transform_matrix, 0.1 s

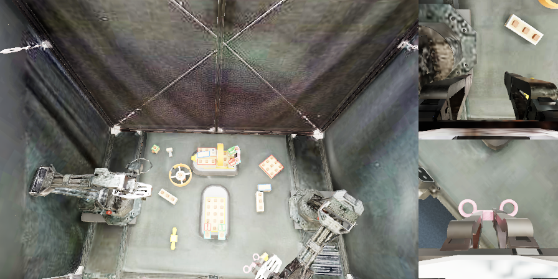R -252 -167 123, 23 28 -93, 74 -67 -2, 13. L -2 335 200, 0 0 -100, 0 -100 0, 45. Camera -219 19 1228, 44 2 -90, 3 -100 0
right matrix: 0.630 0.743 0.226 -0.252 0.688 -0.669 0.282 -0.167 0.361 -0.023 -0.932 0.123; gripper: 0.013
left matrix: 1.000 0.001 -0.001 -0.002 0.001 -1.000 -0.001 0.335 -0.001 0.001 -1.000 0.200; gripper: 0.045

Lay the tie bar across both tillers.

right matrix: 0.722 0.643 0.255 -0.244 0.591 -0.765 0.255 -0.137 0.359 -0.033 -0.933 0.135; gripper: 0.000
left matrix: 1.000 0.000 0.000 -0.002 0.000 -1.000 -0.002 0.335 0.000 0.002 -1.000 0.200; gripper: 0.046
